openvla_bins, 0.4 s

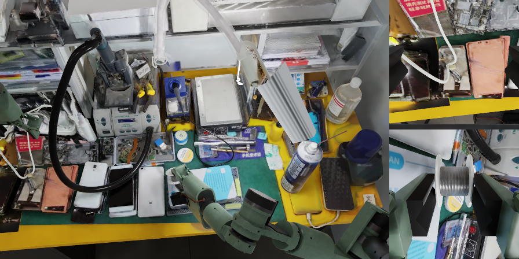R -44 132 913, -38 -21 90, -22 -92 -31, 29. L -457 14 889, 0 51 86, 100 6 -4, 75. Camera 941, 0 -52 -85

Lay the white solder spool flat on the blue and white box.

129 132 125 139 130 108 75 128 128 128 128 128 128 255
